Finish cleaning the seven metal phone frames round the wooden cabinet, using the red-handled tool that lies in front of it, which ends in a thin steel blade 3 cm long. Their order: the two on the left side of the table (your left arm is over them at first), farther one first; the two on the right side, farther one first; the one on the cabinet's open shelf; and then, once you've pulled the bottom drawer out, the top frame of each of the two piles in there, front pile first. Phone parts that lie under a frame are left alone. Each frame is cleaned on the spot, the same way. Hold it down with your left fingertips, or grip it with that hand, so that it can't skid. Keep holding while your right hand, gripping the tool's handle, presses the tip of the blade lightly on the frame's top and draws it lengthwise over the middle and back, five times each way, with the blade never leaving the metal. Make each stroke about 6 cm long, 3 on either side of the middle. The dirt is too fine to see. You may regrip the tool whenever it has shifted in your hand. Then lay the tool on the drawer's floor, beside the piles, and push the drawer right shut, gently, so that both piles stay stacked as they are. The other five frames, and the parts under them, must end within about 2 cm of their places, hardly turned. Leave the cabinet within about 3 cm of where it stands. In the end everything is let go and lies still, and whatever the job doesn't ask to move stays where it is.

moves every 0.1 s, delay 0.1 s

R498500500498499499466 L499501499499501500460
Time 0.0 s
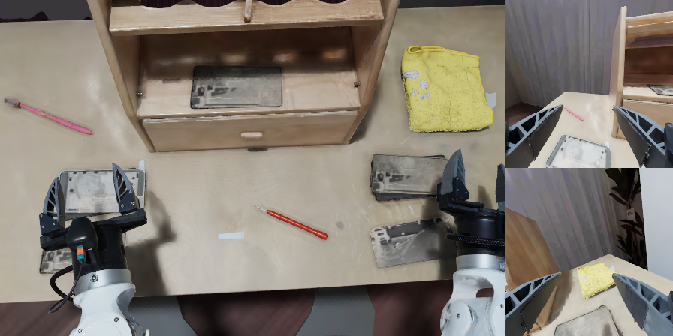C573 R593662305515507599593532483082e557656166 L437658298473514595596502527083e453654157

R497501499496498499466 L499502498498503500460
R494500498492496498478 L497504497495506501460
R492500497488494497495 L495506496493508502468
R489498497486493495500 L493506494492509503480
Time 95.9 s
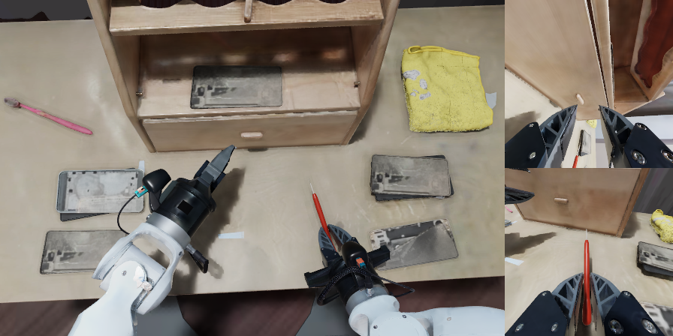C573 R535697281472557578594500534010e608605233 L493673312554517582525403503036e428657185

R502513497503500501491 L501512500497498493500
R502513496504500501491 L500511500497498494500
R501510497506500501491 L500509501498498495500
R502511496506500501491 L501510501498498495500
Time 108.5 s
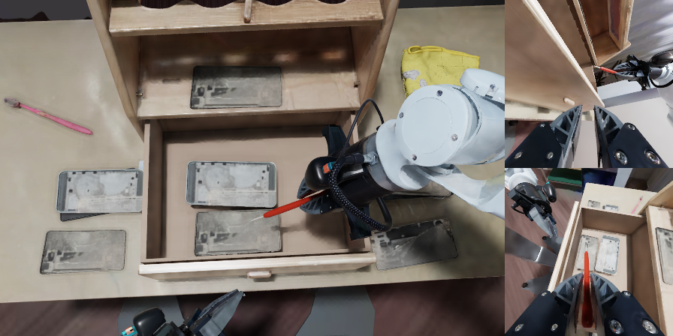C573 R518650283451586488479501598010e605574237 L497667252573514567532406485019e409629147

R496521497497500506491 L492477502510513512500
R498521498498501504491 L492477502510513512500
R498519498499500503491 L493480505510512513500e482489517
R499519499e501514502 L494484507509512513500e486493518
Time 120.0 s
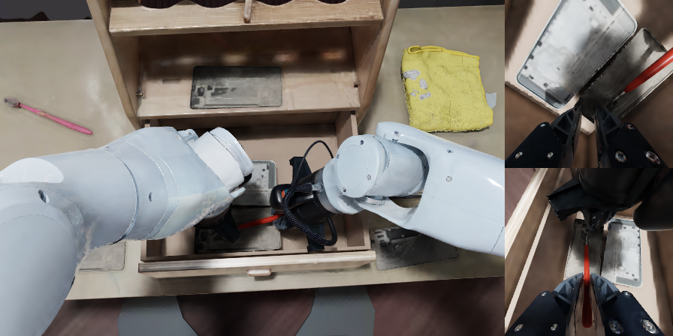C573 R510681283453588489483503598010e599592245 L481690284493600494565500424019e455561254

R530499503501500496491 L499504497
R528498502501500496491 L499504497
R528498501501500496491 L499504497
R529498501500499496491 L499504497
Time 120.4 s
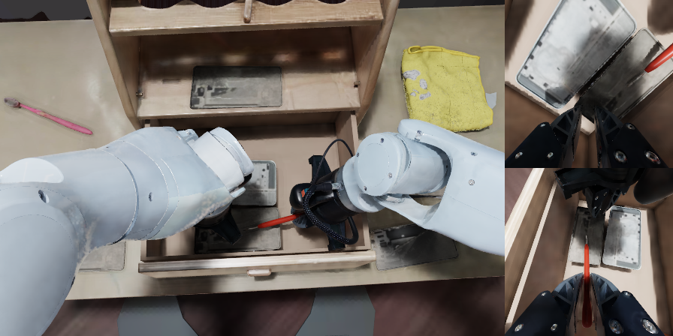C573 R521681284458590489483503598010e603592242 L481690284493600494565500424019e455561254

R506500501 L499504497
R483503502501501500491 L499504497
R471504500501500502491e490512511 L499504497
R470504498500500503491e489513510 L499504497
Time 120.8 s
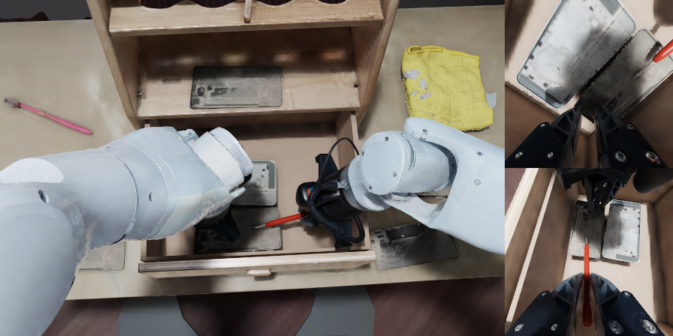C573 R521681284460591490483503599010e603591242 L481690284493600494565500424019e455561254

R470504499 L499504497
R470504500500500502491 L499504497
R493502501500499500491 L499504497
R517500501500499497491 L499504497
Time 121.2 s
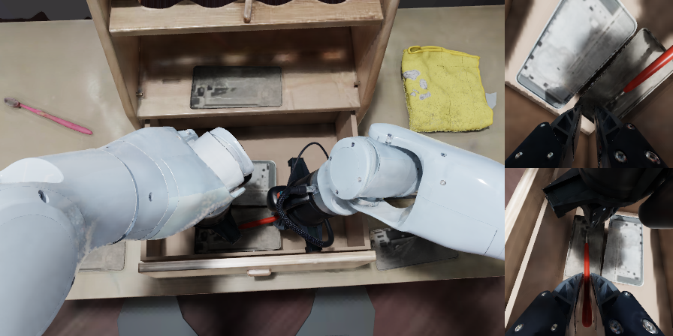C573 R511682283457590489483503598010e599594246 L481690284493600494565500424019e455561254

R530499503501500496491 L499504497
R530498502501500496491 L499504497
R530498501501500495491 L499504497
R529498502501500495491 L499504497e505500500
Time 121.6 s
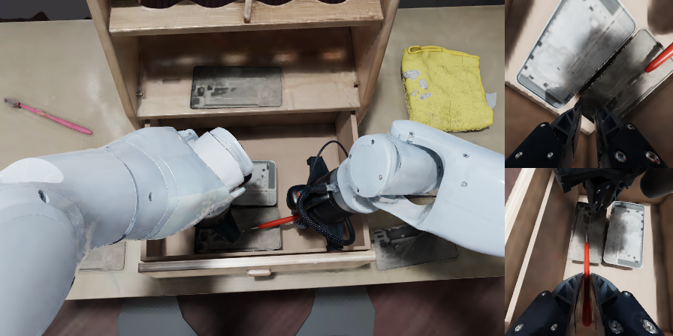C573 R521682284462592490483504598010e602593243 L481690284493600494565500424019e455561254

R506500501500500498491e502505497 L499504497e505500500
R483503501500500501491e494511506 L499504497
R470504499500500503491 L499504497
R470504499 L499504497
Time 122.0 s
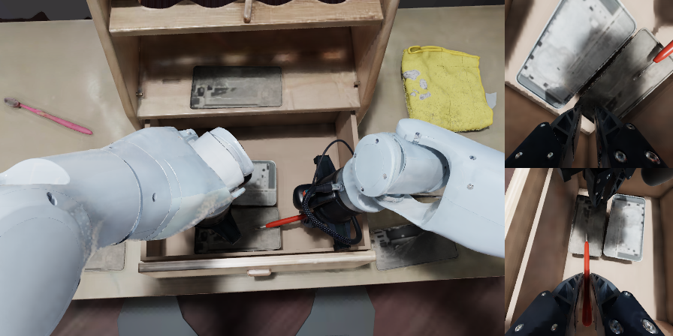C573 R522682284464593490483504598010e602594243 L481690284493600494565500424019e456561254

R470504500501500502491 L499504497
R470504500501500503491 L499504497
R494502500500500500491 L499504497
R517500501500499497491 L499504497
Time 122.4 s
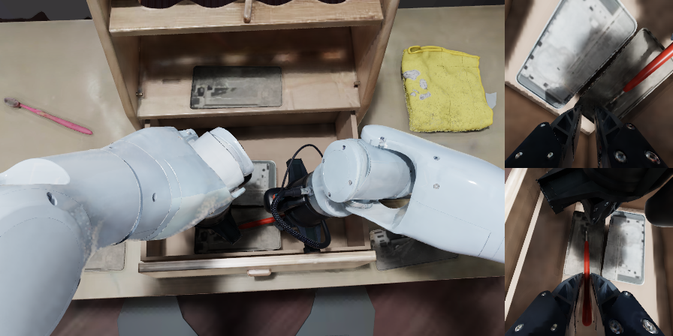C573 R511683283461592491483503599010e598596246 L481690284493600494565500424019e456561254

R529499503501500496491 L499504497
R530498502500500496491 L499504497
R532498501500499495491 L499504497
R533498502501499495491e512498487 L499504497
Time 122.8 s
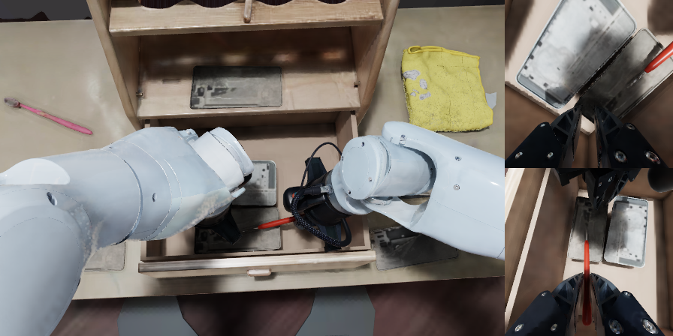C573 R522682284466594490482504598010e601594243 L481690284493600494565500424019e456561254

R520491501501500497491e509499490 L499504497
R505485501 L499504497
R496486504503501499491 L499497497
R494491507505502498491 L499490497
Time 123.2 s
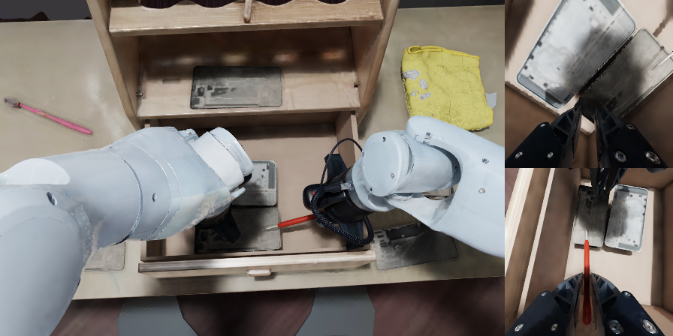C573 R528679284470595491483504598010e604593240 L481690283493600494565500424019e456560254

R488492510509504497491 L499489502501502498500
R483491514512506495491 L500492509503504495500
R480491513513505495491 L500493516504508491500
R479493512513505495491 L499491521506511488500
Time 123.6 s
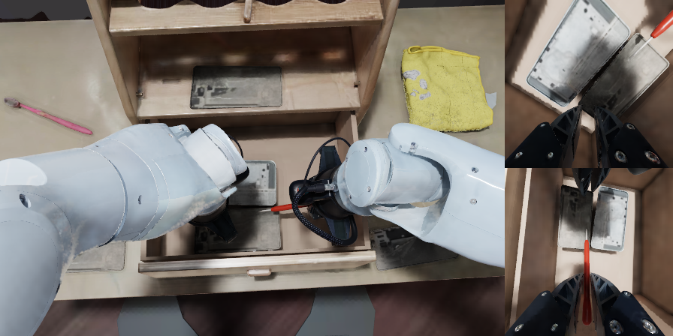C573 R524676289476597507491491599010e603592242 L480687285498600497561499421019e453558253

R481495511512505496491 L496493525507511487500
R482496509511504497491 L497496521506510488500
R487498505507503498491 L497499515505506492500
R489499502504501498491e489485511 L498500512504505494500e483505500
